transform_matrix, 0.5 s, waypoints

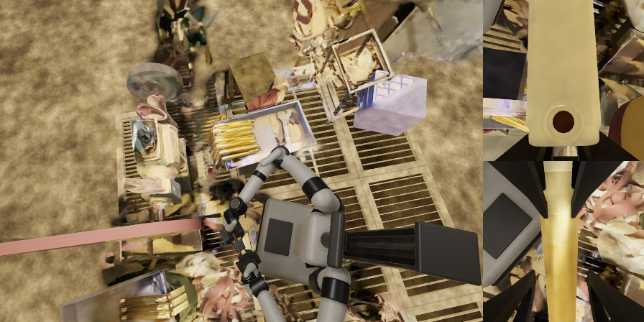R 329 69 528, -33 38 -87, 74 67 1, 49. L 283 118 541, 35 -39 -85, 73 68 -1, 18. Camera 305 63 1779, 6 -30 -95, -98 -21 0
right matrix: -0.580 0.745 -0.329 0.329 0.643 0.667 0.376 0.069 0.500 0.006 -0.866 0.528; gripper: 0.049
left matrix: -0.584 0.732 0.351 0.283 0.622 0.681 -0.385 0.118 -0.521 -0.007 -0.854 0.541; gripper: 0.018

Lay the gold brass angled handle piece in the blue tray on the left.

right matrix: -0.577 0.747 -0.331 0.343 0.649 0.665 0.369 0.053 0.496 -0.002 -0.869 0.564; gripper: 0.050
left matrix: -0.612 0.679 0.406 0.264 0.572 0.734 -0.365 0.146 -0.546 0.009 -0.838 0.554; gripper: 0.000
